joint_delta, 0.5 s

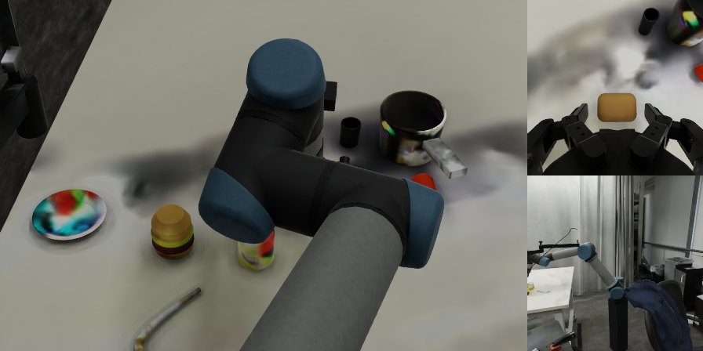R joints -131 -55 67 -124 -85 -13, 715 -416 852, 34 -18 -92, -45 -89 0, 85. Camera 15 -147 1561, 71 -23 -67, -31 -95 0

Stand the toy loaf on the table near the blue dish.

R500513499495503498457
